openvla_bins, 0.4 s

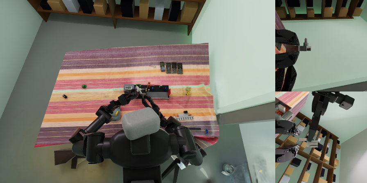R 52 45 1068, -60 -80 -8, 76 -53 -38, 22. L 2 -3 1043, 84 -53 -12, 51 85 -16, 15. Camera 1286, -2 -30 -96

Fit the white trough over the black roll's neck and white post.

122 120 127 128 127 129 63 128 128 128 128 128 128 0
